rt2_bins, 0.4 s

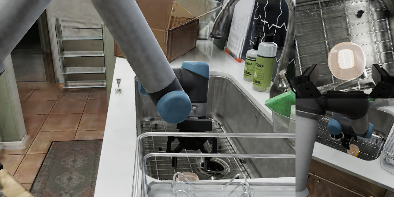R 484 -299 132, -21 -15 -97, -58 82 0, 78. Camera -108 -659 648, 68 61 -40, 66 -75 0

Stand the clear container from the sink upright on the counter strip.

0 124 128 118 128 128 141 20
